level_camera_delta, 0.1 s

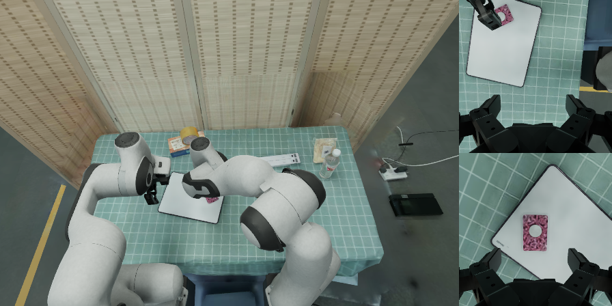R -126 1119 533, 0 100 -1, -89 -1 -46, 85. L -300 943 423, 1 100 -4, 3 -4 -100, 85. Camera 1251, -2 85 53, 100 3 0

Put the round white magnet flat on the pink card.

done
